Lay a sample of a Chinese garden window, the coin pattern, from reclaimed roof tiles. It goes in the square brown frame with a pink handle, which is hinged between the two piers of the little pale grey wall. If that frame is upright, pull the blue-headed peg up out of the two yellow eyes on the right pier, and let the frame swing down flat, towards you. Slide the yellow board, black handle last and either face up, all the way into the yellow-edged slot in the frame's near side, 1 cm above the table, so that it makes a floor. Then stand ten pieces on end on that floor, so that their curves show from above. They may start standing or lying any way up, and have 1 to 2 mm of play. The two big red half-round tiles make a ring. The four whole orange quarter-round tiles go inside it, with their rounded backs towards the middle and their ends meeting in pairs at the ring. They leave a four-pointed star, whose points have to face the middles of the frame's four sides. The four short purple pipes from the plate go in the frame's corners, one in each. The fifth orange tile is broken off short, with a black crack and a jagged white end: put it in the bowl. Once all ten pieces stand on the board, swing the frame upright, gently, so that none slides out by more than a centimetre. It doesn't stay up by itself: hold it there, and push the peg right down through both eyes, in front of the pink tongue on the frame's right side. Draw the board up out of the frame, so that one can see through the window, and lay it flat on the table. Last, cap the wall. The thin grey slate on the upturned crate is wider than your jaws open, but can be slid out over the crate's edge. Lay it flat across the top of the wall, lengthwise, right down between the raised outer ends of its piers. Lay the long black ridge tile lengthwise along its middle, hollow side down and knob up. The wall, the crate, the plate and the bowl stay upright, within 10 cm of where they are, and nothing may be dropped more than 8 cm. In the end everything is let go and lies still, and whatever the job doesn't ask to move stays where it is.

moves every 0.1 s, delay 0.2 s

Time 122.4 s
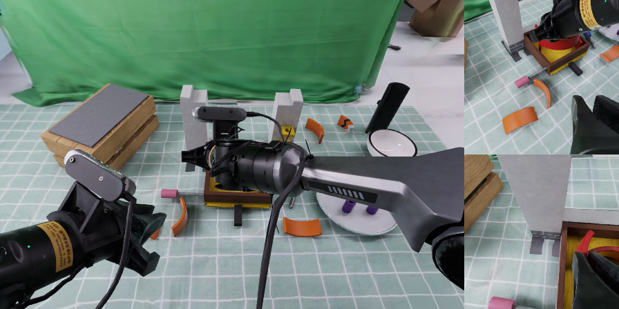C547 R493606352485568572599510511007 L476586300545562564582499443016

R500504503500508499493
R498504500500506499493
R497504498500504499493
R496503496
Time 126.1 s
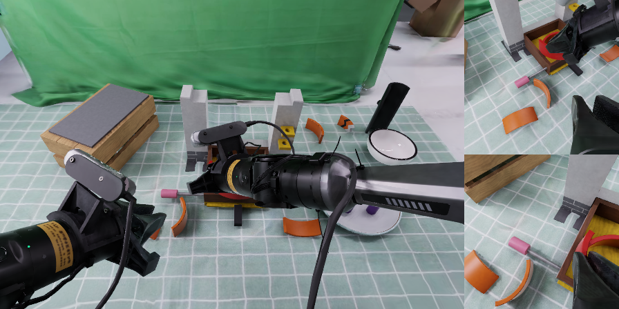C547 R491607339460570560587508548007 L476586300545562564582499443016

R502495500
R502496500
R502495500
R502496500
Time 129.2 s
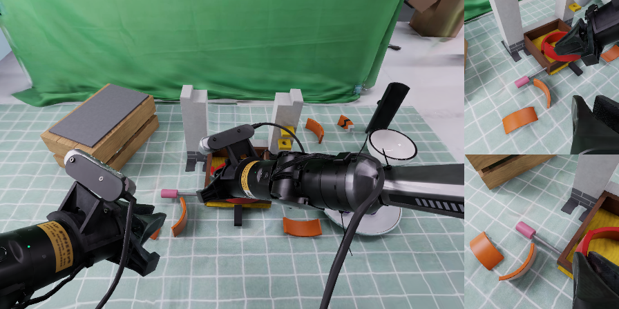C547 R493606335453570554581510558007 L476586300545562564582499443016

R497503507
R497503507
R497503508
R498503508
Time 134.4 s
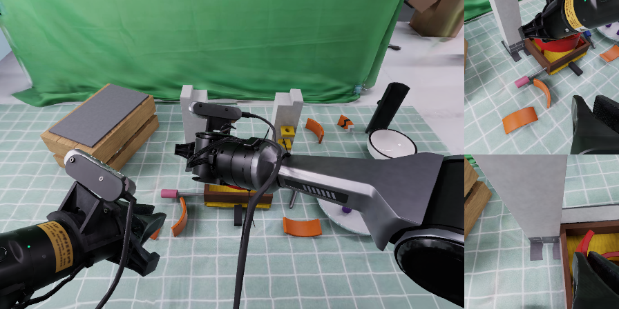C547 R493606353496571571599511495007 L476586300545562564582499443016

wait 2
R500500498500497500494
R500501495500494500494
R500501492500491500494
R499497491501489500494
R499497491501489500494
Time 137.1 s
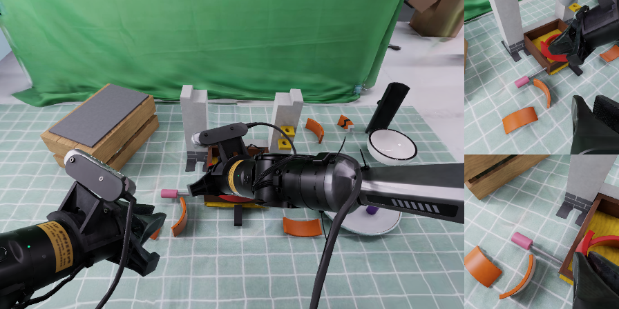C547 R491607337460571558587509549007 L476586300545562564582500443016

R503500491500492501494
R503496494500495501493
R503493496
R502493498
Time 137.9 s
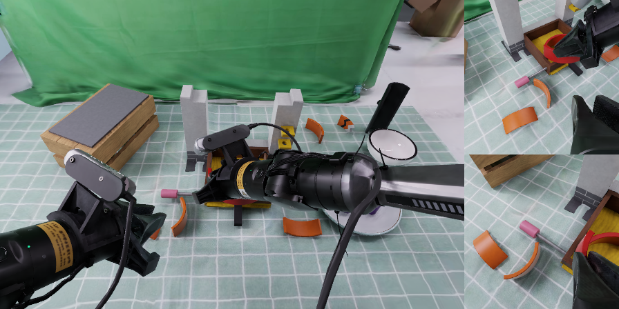C547 R491606333454571553581509558007 L476586300545562564582500443016

R502495501
R502496501
R501498500
hold
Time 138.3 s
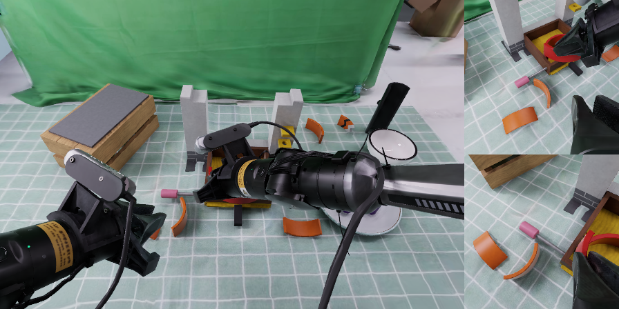C547 R492605334454571553581509558007 L476586300545562564582500443016

hold
hold
hold
hold
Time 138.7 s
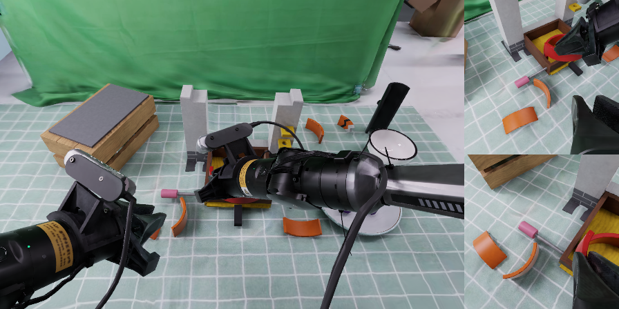C547 R492605334454571553581509558007 L476586300545562564582500443016

hold
hold
R501491500
R502483500
R510480489499502497494
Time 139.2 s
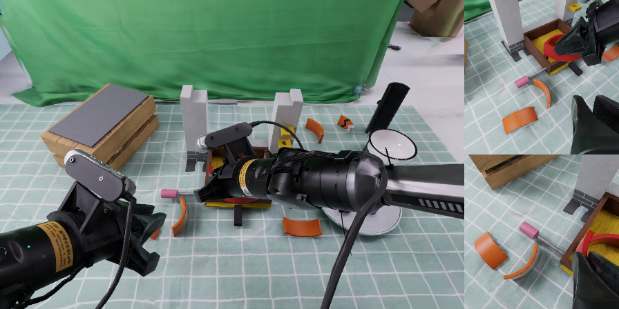C547 R492605334453570553581510558007 L476586300545562564582500443016

R518481479497505495493
R536488466497510492493 L503497511502500501500
R550495457498513490493 L506493521505499501500
R558501462503516491493 L513486539510500501500
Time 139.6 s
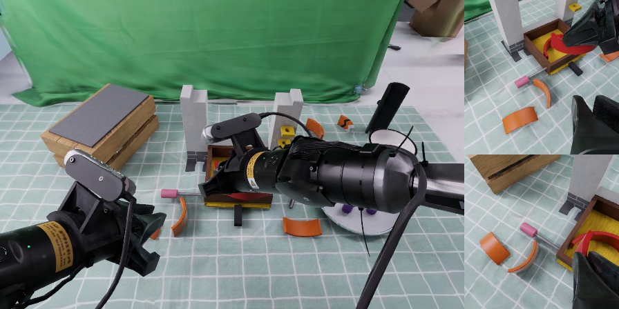C547 R495598332455571554582510556007 L476586300545562564582500443016

R558502471507518494493 L518483552513501501500
R548500481511516498493 L525486563514504501504
R539498487512513501493 L529491567513507501500
R527496493511508503493 L530503564511511501505
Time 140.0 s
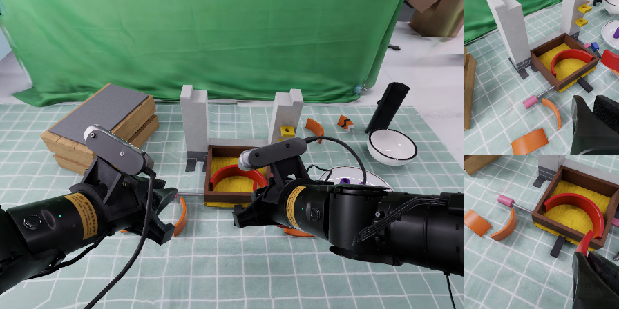C547 R514597318470573562591502541007 L480584312544557569582507442016

R515496498508505502494 L522505543506510501500
R510496499507503501493 L524514540503512500500
R507497500505502500493 L524529539498516500500
R506498501504502499493 L525543542496519499500
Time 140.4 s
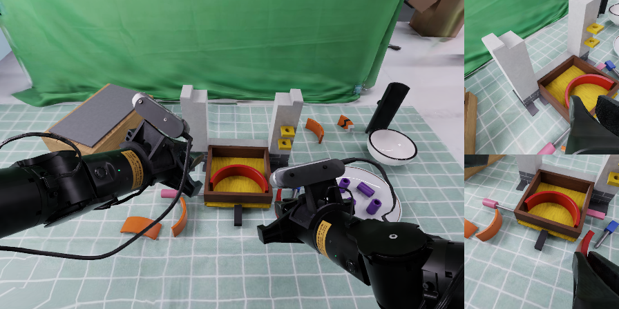C547 R522596314473566570594502534007 L487586331550551570575515436021

R504498503503502499493 L518551530491519498505
R503498503502502498494 L513552520489519498505
R503498503502501498493 L507541510490514498500
R503498502502501498493 L504531505492511498500
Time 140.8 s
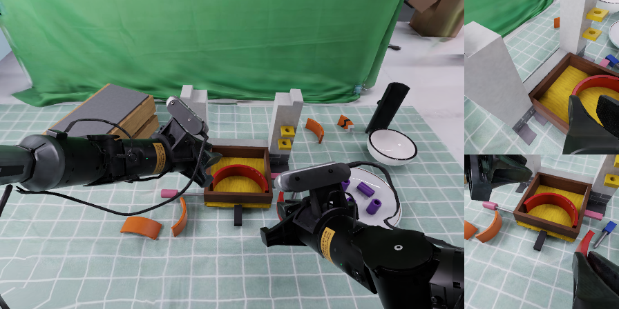C547 R522596314472564572594503534007 L494600343562555556561510422024

R502499502 L501517502495506499500
R501499502 L501507502498503499500
L499501502
L499499503
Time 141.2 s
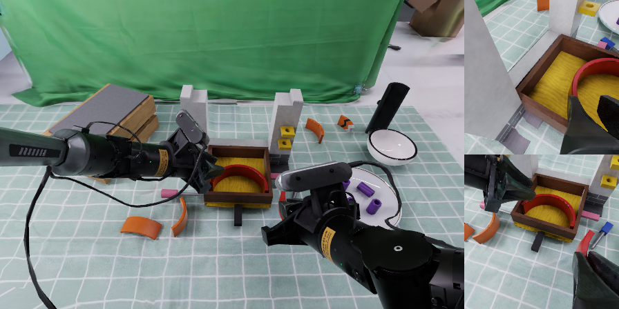C547 R523596314474564573594502533007 L496610344569558543552502414025

L499500503
L499500503
L499500502
hold
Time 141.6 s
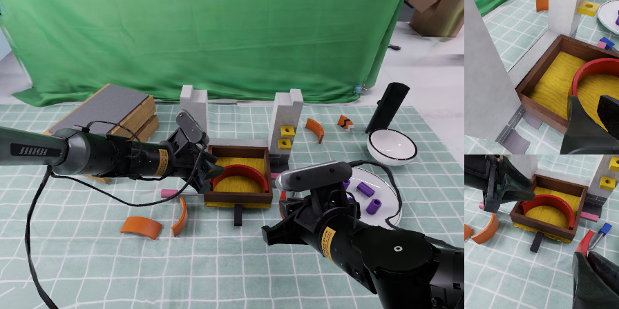C547 R523596314474563573594501533007 L496610344570558543551502414025

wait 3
L505504504499500500500
L509508507
L508507506499500500500
L510508505499501500500
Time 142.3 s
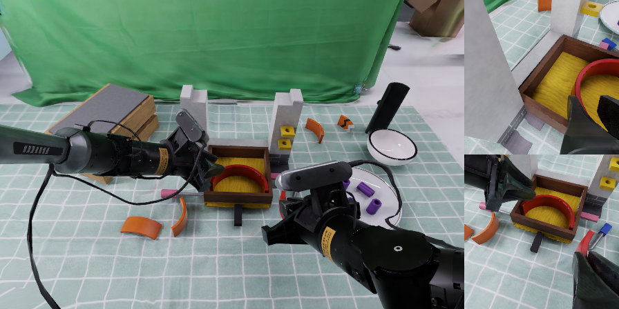C547 R523595314474563573594501533007 L496610345570558543551502414025

L510507505
L509505504
L508505503499500499500
L508504504
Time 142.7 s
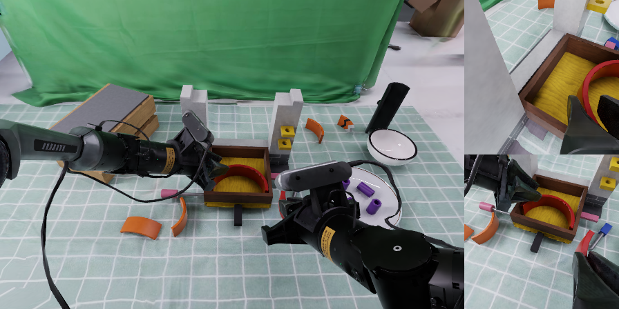C547 R523596314474563573594501533007 L498613347570558541551500414025

L508504504
L509503503
L509503503
L508503503
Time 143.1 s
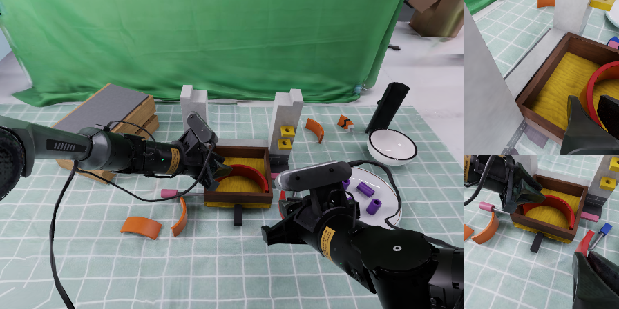C547 R523596314474563573594501533007 L500615349571558541550500413025

L505503502
L503502501
L501501501
hold
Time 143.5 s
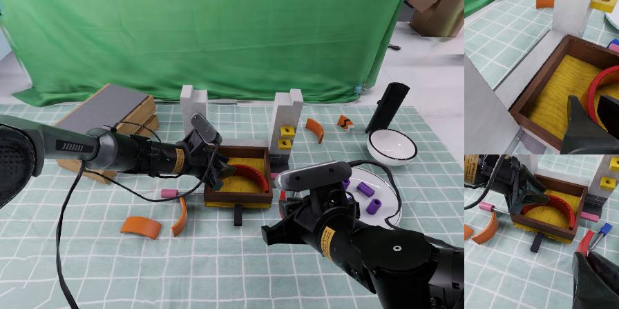C547 R523596314474563573594501533007 L502616349571558540550499413025

L501501501500499501476
L501501501500499501476
L501501501500499501488
L501501501500499501493
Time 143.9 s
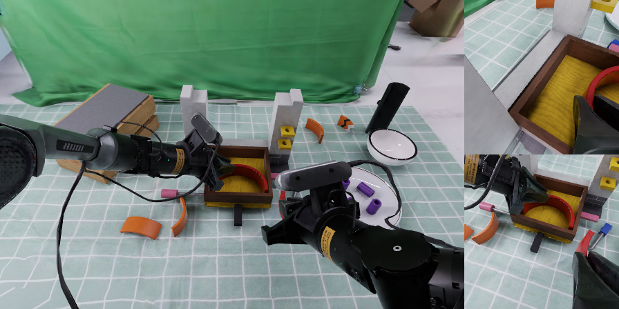C547 R523596314474563573594501533007 L502616349571557540550499413011

L500501500500499501493
L500500500500499501493
hold
hold
hold
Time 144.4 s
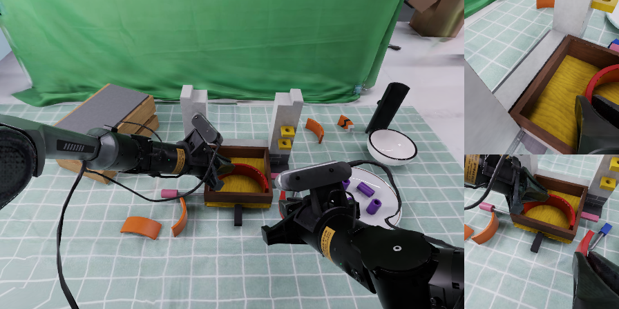C547 R523596314474563573594501533007 L502616349571558541550499413009

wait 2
L499499499
L497498499
L497498499
L498498499
L498498499
L498498499
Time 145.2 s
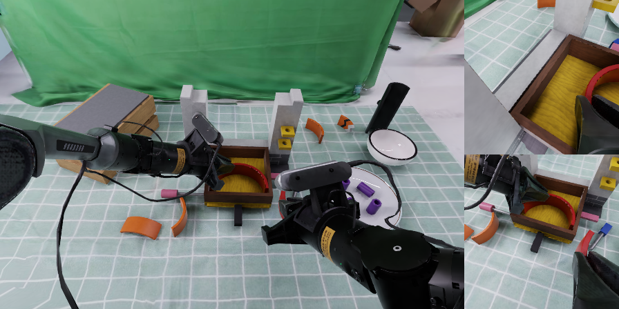C547 R523596314474563573594501533007 L502616350570558541551500414009

L498498499
L498498499
L498498499
L498498499
L499499499
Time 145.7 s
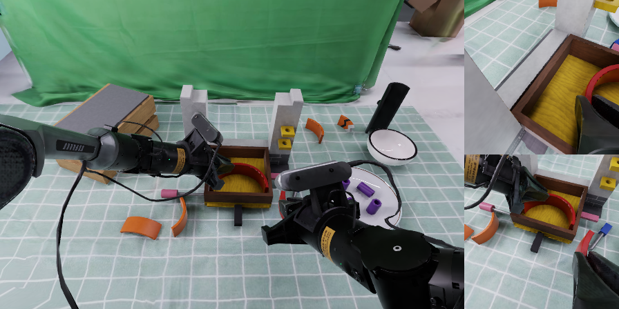C547 R523596314474563573594501533007 L502616350570558541552499414009

hold
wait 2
R507496503500501497493 L500495499
R513492506500503494494 L501491499
R524488506498504488493 L501488499
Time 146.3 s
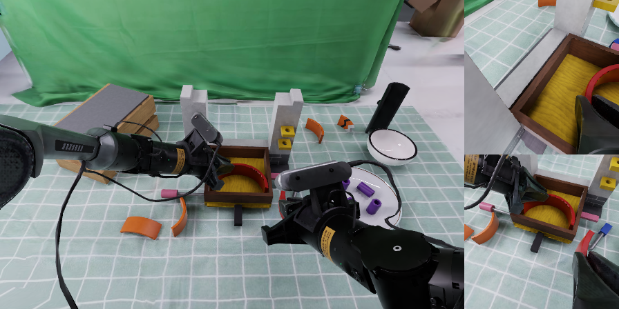C547 R523596314474563573594501533007 L502616349570559541551499414009

R534485505496505484494 L501487499
R536489498490502482494 L501486500
R533496492485499481494 L500486501
R524504484480493483494 L500485502
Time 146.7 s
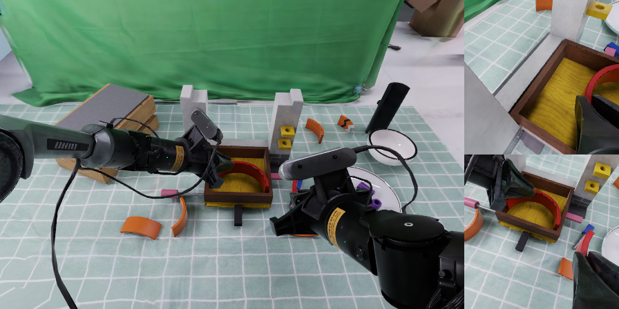C547 R529592317484567572594489531007 L502612348570559540550499414009

R516508480477489485494 L500484502
R503510477475483489494 L500482499
R494511477474479493494 L501480496
R484513479474474498494 L497476496502497500493
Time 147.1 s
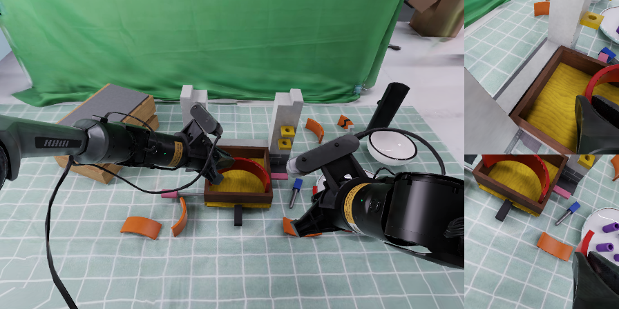C547 R536593314495581559590478538007 L502609348570559540550499413009

R477513481475472502494 L492473496504495500493
R469510488479470508494 L481466497510492501493
R464507493482469513494 L472458500515489501493
R459501502487469519494 L459451499520485503493
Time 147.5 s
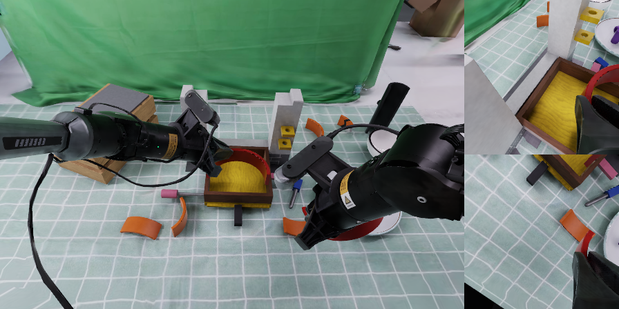C547 R533597307489594532575487565007 L500601346570557543552501414009

R455497508491470523494 L450446498522482504493
R454493519498472527494 L439452497521479507493
R454492527503474529494 L433458497519477509493
R456494539510478530494 L425471498513474512493
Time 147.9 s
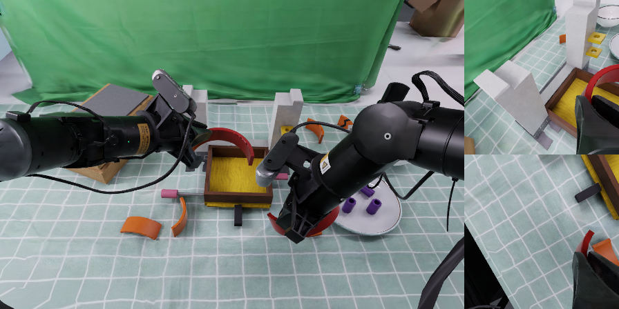C547 R519599307464593505545512588007 L488583344560547565563522426009

R458496548514482530494 L421481499509471514493
R466500555518488527494 L418496498500470517493
R474502559520493524494 L417508495493470519493
R484506550518498518494 L426520489484474517493
